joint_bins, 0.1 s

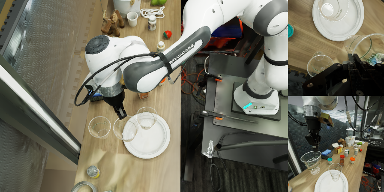R joints -6 26 39 -90 -3 108 -7, 560 338 257, -15 18 -97, -60 77 24, 2. Camera 406 638 1105, 9 -42 -90, -98 -22 0

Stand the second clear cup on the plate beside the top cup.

128 128 129 121 127 133 122 5
